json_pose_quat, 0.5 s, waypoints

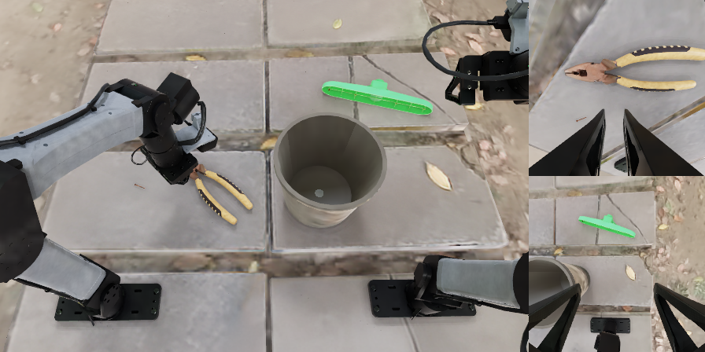R 273 -346 304, 46 2 -89, 2 -100 -1, 98. L 248 180 70, 3 -3 -100, -72 -70 0, 27. Camera -91 8 712, 46 -1 -89, -1 -100 1
{"right": {"position": [0.273, -0.346, 0.304], "rotation": [0.009, -0.971, -0.007, -0.237], "gripper": 0.098}, "left": {"position": [0.248, 0.180, 0.070], "rotation": [0.008, 0.921, -0.389, 0.019], "gripper": 0.027}}

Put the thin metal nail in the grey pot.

{"left": {"position": [0.251, 0.227, 0.057], "rotation": [0.015, 0.999, -0.042, 0.008], "gripper": 0.026}}
